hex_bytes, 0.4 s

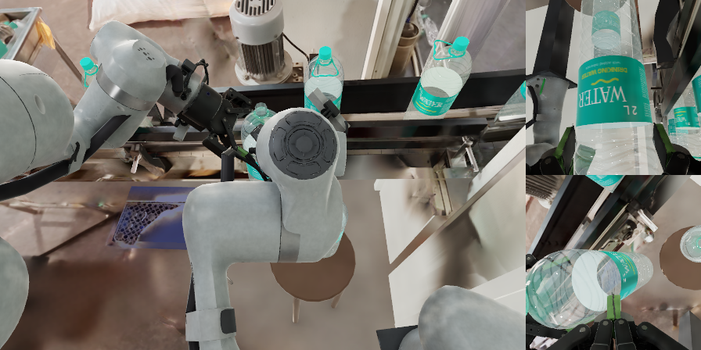R -21 570 368, -10 85 52, 65 45 -61, 0. L -65 600 425, 70 69 -20, 26 2 97, 86. Camera 860, -7 87 49, 100 8 0

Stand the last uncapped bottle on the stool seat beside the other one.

60DAFDA6081189D7B2FFDAEE6A5AFB81A7EA7F3786
